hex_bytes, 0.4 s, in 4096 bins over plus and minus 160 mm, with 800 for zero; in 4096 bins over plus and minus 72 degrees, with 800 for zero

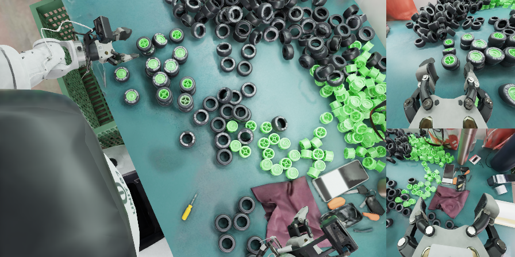R 299 794 -81, 69 58 44, 55 -1 -83, 120. L -188 964 459, 91 28 31, 30 8 -95, 64. Camera 1029, 0 98 20, 100 0 0

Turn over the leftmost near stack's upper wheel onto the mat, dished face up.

8008008008008008000007FD7F18117FA8177FF774
